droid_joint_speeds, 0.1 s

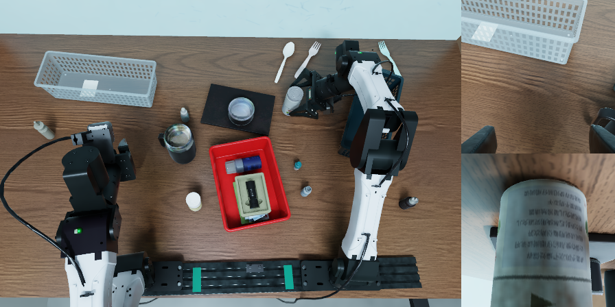R joints -3 144 122 -66 -45 92, 493 -162 61, 6 71 -71, -100 9 0, 91. L joints 8 43 42 -32 -1 0, 269 292 241, 83 15 -53, 17 -99 -1, 50. Camera 4 45 891, 36 -2 -93, -1 -100 2

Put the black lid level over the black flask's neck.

[-0.03, -0.20, 0.32, -0.37, 0.03, -0.16, 0.00, 0.00, 0.00, 0.00, 0.00, 0.00, 0.00, 0.46]
